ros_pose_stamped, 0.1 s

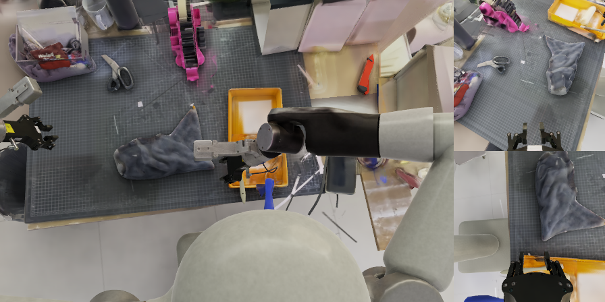R 319 15 118, -1 47 -88, 100 -5 -3, 41. L 440 447 194, 21 -39 -90, -89 -46 0, 24. Camera 116 30 1066, 26 -3 -97, -10 -99 0
right_pose: {position: {x: 0.3195, y: 0.0151, z: 0.1184}, orientation: {x: -0.706, y: -0.666, z: -0.164, w: 0.179}}
right_gripper: {position: 0.0412}
left_pose: {position: {x: 0.4400, y: 0.4467, z: 0.1944}, orientation: {x: 0.833, y: -0.506, z: 0.193, w: 0.115}}
left_gripper: {position: 0.0243}

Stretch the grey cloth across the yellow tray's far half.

right_pose: {position: {x: 0.3425, y: 0.0396, z: 0.1084}, orientation: {x: -0.755, y: -0.609, z: -0.181, w: 0.163}}
left_pose: {position: {x: 0.4400, y: 0.4467, z: 0.1944}, orientation: {x: 0.833, y: -0.506, z: 0.193, w: 0.114}}
left_gripper: {position: 0.0249}
